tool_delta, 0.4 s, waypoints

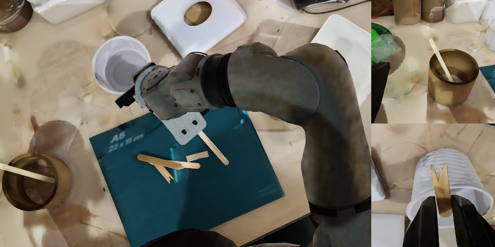R -110 761 146, -28 93 25, -78 -7 -63, 11. L -320 674 -124, -9 25 96, 99 -4 10, 82. Camera 856, -7 99 11, 100 7 0

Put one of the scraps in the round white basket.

R449513511496478497489 L500500500500500500500
